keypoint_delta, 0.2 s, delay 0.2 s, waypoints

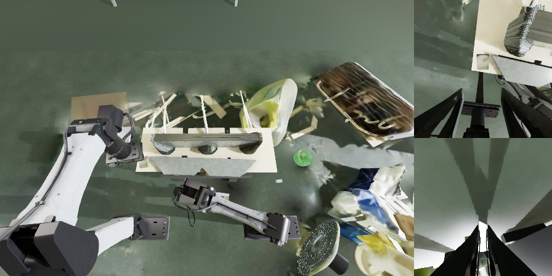R -14 1111 103, 42 89 18, 3 -21 98, 13. L -276 598 180, -1 100 1, 98 1 19, 64. Camera 1138, 0 91 41, 100 0 0

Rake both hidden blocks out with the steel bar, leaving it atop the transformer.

R500500499496499508496505483 L500501499498500501498499500
